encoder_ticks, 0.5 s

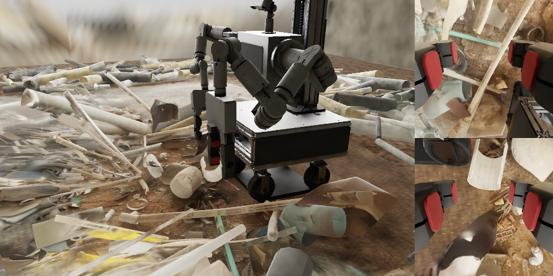R joints 1 8 111 118 -97 11 -68, 184 -327 193, 8 46 -89, 100 -2 8, 106. L joints -141 -70 122 -105 -56 133 -55, 408 420 350, -2 -1 -100, -1 -100 1, 106. Camera 895 1618 946, -32 -88 -34, -94 34 0
2054,2136,3312,3392,950,2178,1273,106,442,1251,3438,849,1406,3566,1426,106

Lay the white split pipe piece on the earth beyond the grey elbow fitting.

2060,2185,3316,3395,898,2165,1322,106,445,1255,3435,843,1404,3567,1425,106
